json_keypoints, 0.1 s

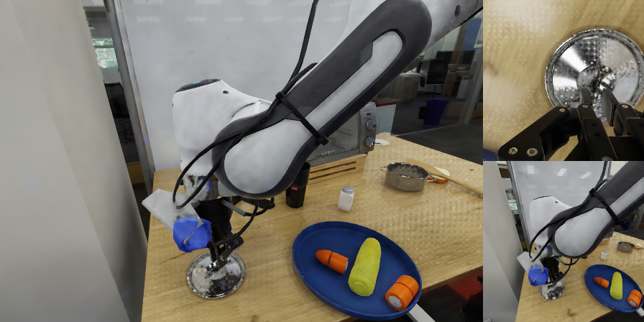R 596 329 44, 1 -1 -100, 100 0 1, 19. Camera 291 528 422, 68 -61 -41, -68 -73 -4
{"arm": {"points": [595.8, 330.0, 164.0, 577.0, 329.3, 43.9, 615.8, 329.4, 44.1]}}

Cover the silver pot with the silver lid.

{"arm": {"points": [603.1, 335.3, 152.9, 582.5, 335.3, 33.0, 621.9, 335.2, 32.7]}}
